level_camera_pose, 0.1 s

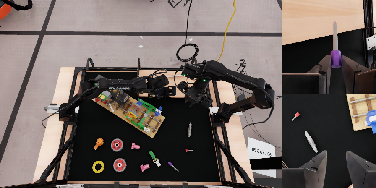R 239 823 319, -24 90 -37, -74 7 66, 24. L 153 918 411, 66 74 13, 74 -64 -20, 12. Camera 1043, -1 91 41, 100 1 0
R560706330476590463426507566024 L538729353566574513574436480012

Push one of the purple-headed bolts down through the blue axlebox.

R560706330476590464425507566023 L536728350566574508575434497000
